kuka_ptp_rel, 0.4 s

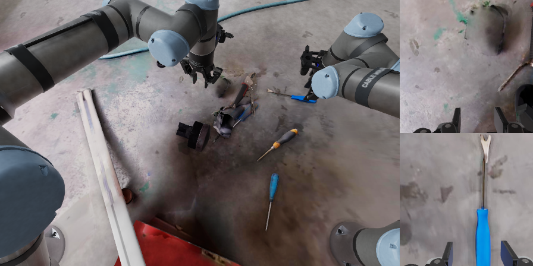R joints -69 -106 -111 -53 91 -54, 544 -431 71, 1 1 -100, 97 -26 1, 57. L joints -124 -124 -68 -77 90 -9, 528 -12 160, 1 0 -100, -42 -91 0, 42. Camera 76 0 768, 39 -1 -92, -1 -100 1

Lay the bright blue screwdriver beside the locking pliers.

R: PTP_REL {A1 0.14, A2 -0.57, A3 -0.78, A4 1.70, A5 -0.08, A6 0.40}
R: GRIP(57.0)
L: PTP_REL {A1 7.78, A2 11.04, A3 -12.24, A4 1.52, A5 0.08, A6 1.02}
L: GRIP(41.5)
